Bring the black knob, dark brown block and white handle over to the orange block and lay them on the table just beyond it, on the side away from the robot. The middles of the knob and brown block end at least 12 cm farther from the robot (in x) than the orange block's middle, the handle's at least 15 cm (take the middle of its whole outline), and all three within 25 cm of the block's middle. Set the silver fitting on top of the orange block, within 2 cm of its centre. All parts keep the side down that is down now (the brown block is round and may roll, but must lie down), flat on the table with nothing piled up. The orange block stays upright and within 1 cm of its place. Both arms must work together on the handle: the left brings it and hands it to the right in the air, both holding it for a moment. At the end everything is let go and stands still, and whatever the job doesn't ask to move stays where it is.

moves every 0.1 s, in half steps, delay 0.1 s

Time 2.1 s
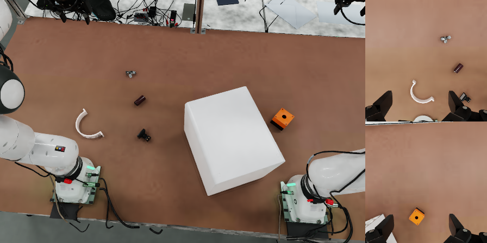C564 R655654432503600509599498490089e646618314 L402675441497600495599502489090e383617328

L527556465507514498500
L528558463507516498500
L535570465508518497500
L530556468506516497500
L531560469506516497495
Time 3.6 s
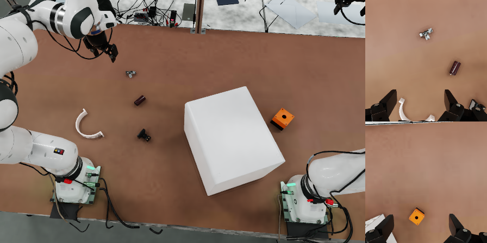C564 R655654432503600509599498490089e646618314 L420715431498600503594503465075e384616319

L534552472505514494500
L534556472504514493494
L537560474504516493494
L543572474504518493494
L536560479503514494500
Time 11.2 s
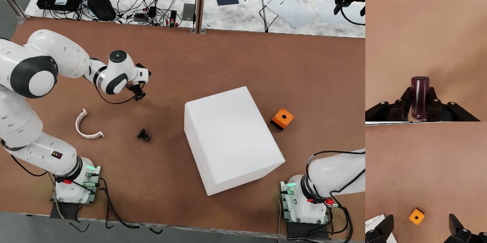C564 R655654432503600509599498490089e646618314 L449771420508599510572501431030e397623349

L494482486
L495494485498496496490
L495496487498496496490
L498494490498496496490
L498492493
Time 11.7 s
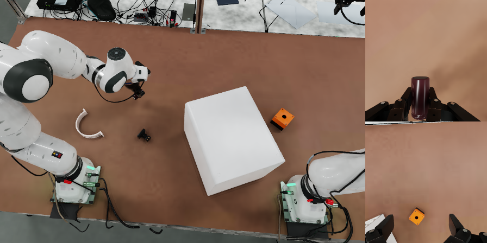C564 R655654432503600509599498490089e646618314 L448769419508599510572501431030e396622345

L498490496
L499490499
L500494500
hold
hold
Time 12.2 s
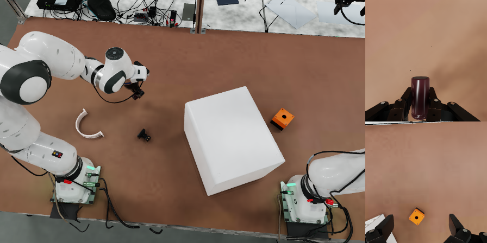C564 R655654432503600509599498490089e646618314 L448767418509599510573500432030e395621343

hold
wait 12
L523502508500498500490
L546502515500496500490
L573500524500492500490
L593500532500488500490
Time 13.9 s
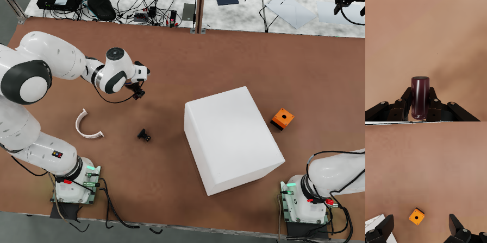C564 R655654432503600509599498490089e646618314 L450767419510599511574500432030e396622344

L601502535499488501490
L599504537499488504490
L596504540497488506490
L594504543499488507490
L564504537499490507490
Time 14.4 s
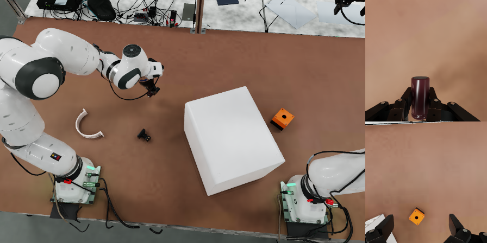C564 R655654432503600509599498490089e646618314 L469767422512599511578497437030e402625351

L562502538500490508490
L565502541502490507490
L575500545503488508490
L558500537503490508490
L562500538503490508490
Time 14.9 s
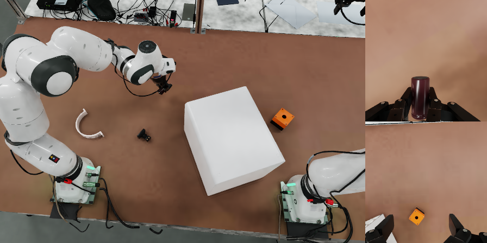C564 R655654432503600509599498490089e646618314 L483767427512599510581496442030e408630356

L567500543503490508490
L571500547503488508490
L580500549503488508490
L587500550503488508490
L576502548505488510490
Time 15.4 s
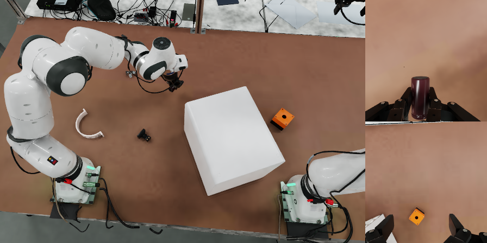C564 R655654432503600509599498490089e646618314 L497767431512599510584496446030e415636360

L579504551505488510490
L580506552505486510490
L564504545505488510490
L567506548505488510490
L571510549507488510490
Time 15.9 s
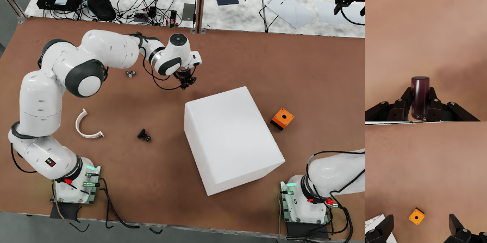C564 R655654432503600509599498490089e646618314 L512768435511599509587495451030e424645365

L574514552507488510490
L577518552507488510490
L571526549507488510490
L563532547507488510490
L541524541507490510490
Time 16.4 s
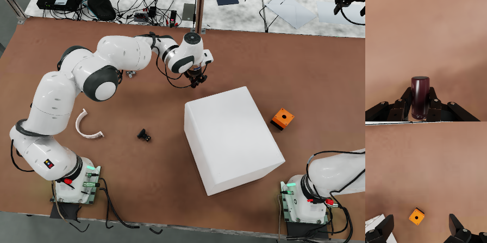C564 R655654432503600509599498490089e646618314 L525771439510599509589495456030e432656368

L528528537509492508490
L520526535509494508490
L510518531509494508490
L505516527509494511490
L501514523509496511490
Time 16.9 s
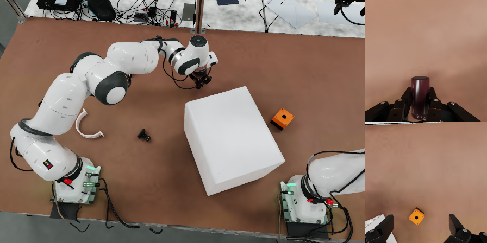C564 R655654432503600509599498490089e646618314 L531778442510599509590494458030e436665370

L499514521509496511490
L498508520510496509490
L497506521510496509490
L497506521510496509490
L497506521509496508490
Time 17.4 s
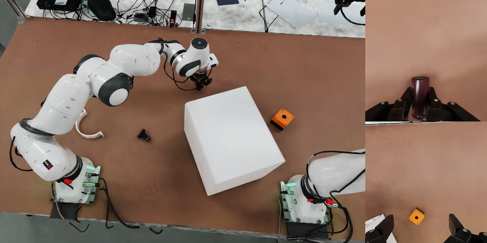C564 R655654432503600509599498490089e646618314 L531782442509599508591495458030e438668371

L497506521509496508490
L497506521510496507490
L499502521510496507490
L499498521510496507490
L499498521510496507490
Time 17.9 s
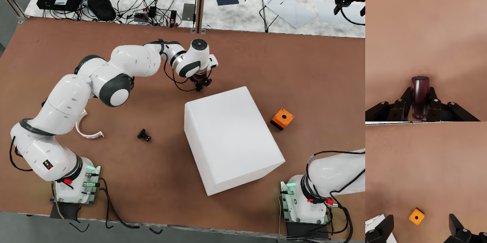C564 R655654432503600509599498490089e646618314 L531783442509599508591495458030e438669371

L499498521510496507490
L499498521510498507490
L498498520510498507490
L501498517509498505524
L500498511506498505524
L499498504503498503524
L496498502500500503518
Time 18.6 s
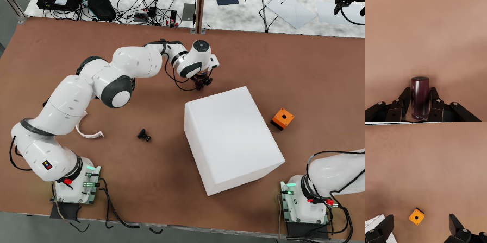C564 R655654432503600509599498490089e646618314 L532783445507599513591499459043e439671371

L494498500499500501505
L494498500
L496500499
hold
hold
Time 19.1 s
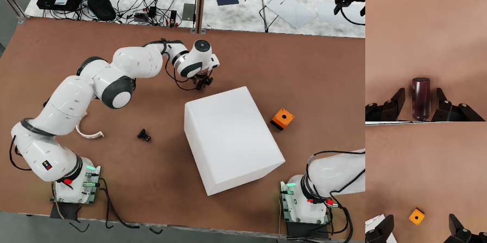C564 R655654432503600509599498490089e646618314 L531783445506599513591500460054e439671371

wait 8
L501500496
L501500496
hold
hold
hold
hold
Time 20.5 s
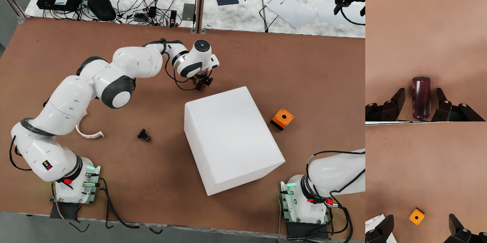C564 R655654432503600509599498490089e646618314 L531783445506599512591500460054e439671371

hold
R483516501 L499482499
R466530504500502500500 L498466496
R445550507500504500500 L495444493
R428562507500506500500 L490426491
R422568505500506500500 L485418486
R425568502500508500500 L463426487499498504500
R428566499500508500500 L443438491499494504500
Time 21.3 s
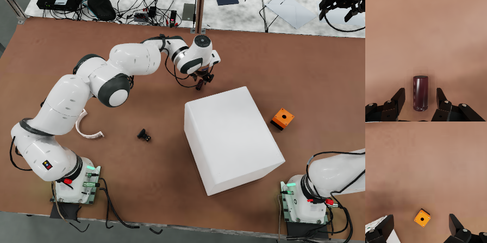C564 R645664434503600507599498489089e644618314 L532775445507599513591499460054e437666370

R431566499500508500500 L428450496497492503500
R450544498 L439466495499492501500
R450546498 L433476499499490501500
R445548501503506500500 L432482500499488499500
R435558503501508501500 L425484502500486497500
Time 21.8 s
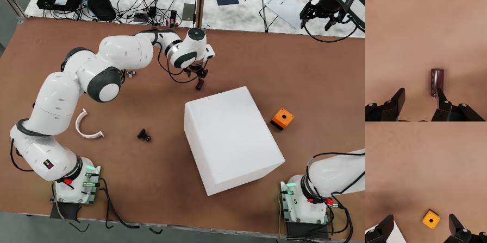C564 R633674435503600506599498486089e643618314 L522768446504599513593501462054e432657368

R449544499500506500500 L442486501500488497500
R445548501500506500500 L436486501500486497505
R444550505501506501500 L434486504500484497505
R432560508501508501500 L427488506500482497505
R448548506500506500500 L442488504500484497500
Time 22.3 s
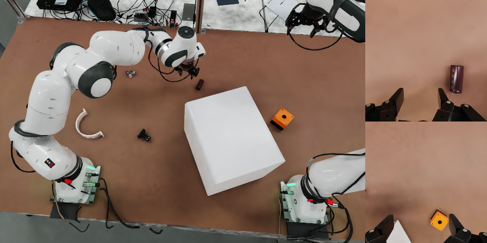C564 R623684435503600506599498483089e641619315 L511767447504599513594501466059e427651368

R445550507500506500494 L438490505500484497506
R441552508500506500494 L435490506500482497506
R434558510501508501495 L425492507500482497506
R448546506 L442490504501484496500
R445550507500506500496 L441490505500482494505
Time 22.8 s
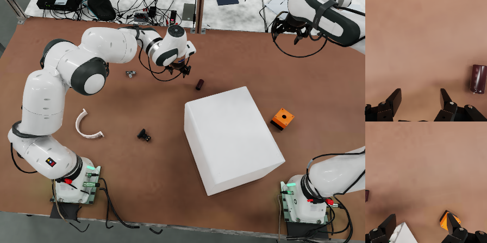C564 R612694436502600505598499480083e639620318 L499767450502599513596502471066e422646368

R444552508500506500495 L438490505500482494505
R435558508500506500500 L427490509500480494505
R449546508 L442490507501484496500
R447548508501506499500 L439488507500482497506
R444552511501506499500 L437488507500482497507
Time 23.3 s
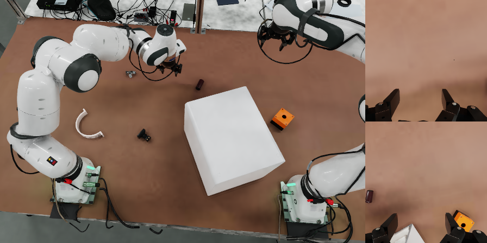C564 R602703437502600503598499478079e637621322 L488768452501599513597502477071e418643367

R437558510501508499500 L430490509501482496506
R451546509 L445490507500484494500
R449548511501506499491 L439490507500482494506
R448550512503506497491 L435490508500482494506
R438556514503506497492 L428490513501482496506
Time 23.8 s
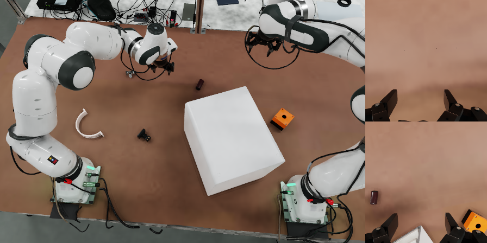C564 R591713438501600502597500475074e634623327 L477769454500599513598502483079e414640367

R452544510 L444488508501486496500
R450548513503504497495 L441488508501486496505
R447548516503504497495 L438488508501484496505
R439554520503506497500 L430488511501484496505
R453540519503504497500 L445488509501486496500
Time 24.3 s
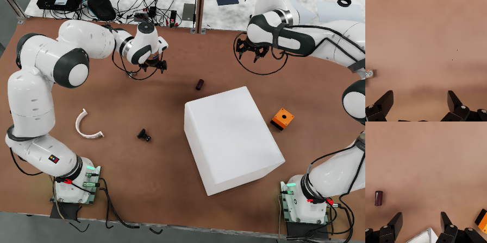C564 R581723438500600502596500472065e631626332 L466769456499599513599502489087e411638367

R447544522503504497500 L442488509501486496500
R442546525503506497500 L438488511500486494500
R433554525503506497500 L428490513500484494500
R446542523503504497500 L442488509501488496500
R443546524503504497495 L440488510503488494500
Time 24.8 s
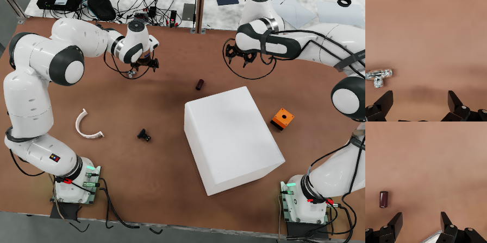C564 R571732438500600501595500470065e627630338 L454770459498599513600502496088e407637367

R442548525503506497495 L438488511503488494500
R433554525503506497495 L430488511501486496500
R447540525503504497500 L444488511501490496500
R442544525503504497500 L444486511501490496500
R439548525503506497500 L444488511503488494500
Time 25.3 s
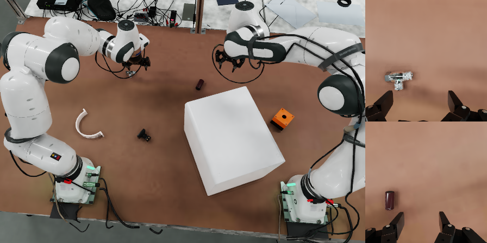C564 R560742439500600500595500467060e622636344 L443770461498599513600502502088e404636367

R432554527503506497500 L438488511503488494500
R444542525 L451488509501490496500
R442546525504504498500 L459486506501492496500
R437550527503506500500 L468486506501492496500
R432556527503506500500 L471486505501492496500
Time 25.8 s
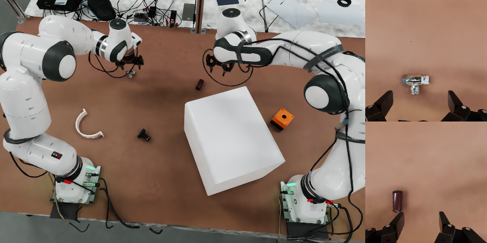C564 R550751440500600499594500465060e616643350 L434771463497599513600502506088e401635367

R446542526504506498500 L476486505501492496500
R444544525504504498500 L483486504503494494500
R449542526504504498500 L490486502503496494500
R450538525503504497500 L492484500501496496500
R454536526503504497500 L494484500
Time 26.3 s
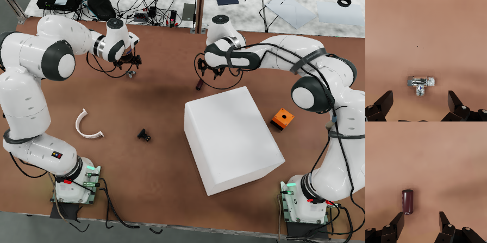C564 R540760441499600498593500463060e611651354 L432771464497599513600502508088e400635367

R461530524504504496500 L494484500
R468526523504504496500 L494486500
R477518519504504496500 L496490499
R482514519504504496500 L499496499
R487510518504502496500
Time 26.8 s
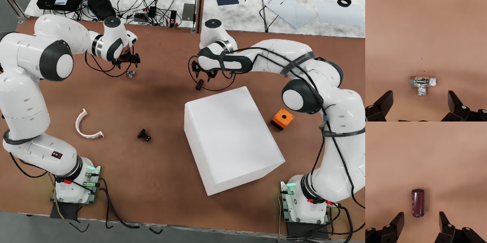C564 R533766442498600498592501461060e607658357 L431769464499599513600500510088e400634366

R488510516503502494500 L504504498
R488510516503502494500 L504504501
R489510515503502494500 L503502503
R493506513503502494500 L500502503
R499504513503502494500 L499502504
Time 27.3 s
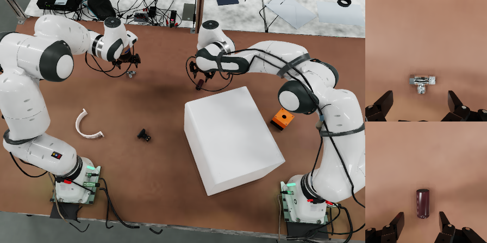C564 R531768443497600498592502461060e606660358 L431769463499599513600500509088e400633366

R502500513503502494500 L499502504
R503498511503502494500 L500502503
R503496511503502494500
R505498510503502494500
R502498510503502494500
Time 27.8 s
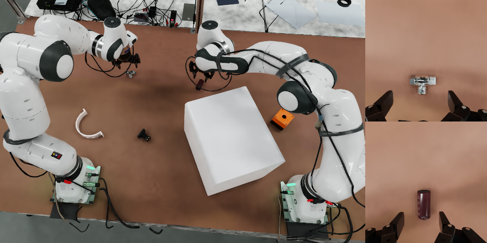C564 R531769444498600499592501460060e605661359 L431769463499599513600500509088e400633366

R500500506
hold
hold
hold
hold
